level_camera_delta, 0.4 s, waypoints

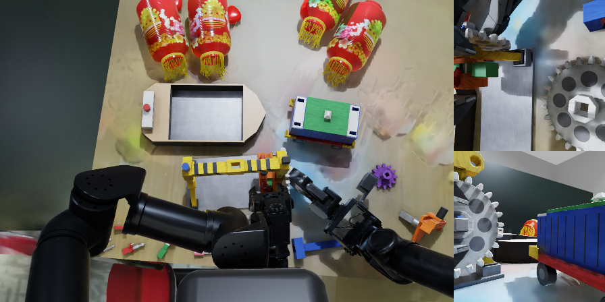R 160 1083 201, -76 1 66, 2 100 1, 44. L 95 1049 162, -1 86 51, -100 3 -6, 45. Camera 1162, 0 97 24, 100 0 0

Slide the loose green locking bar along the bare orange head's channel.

R529500477500500500501 L500450483500500500501
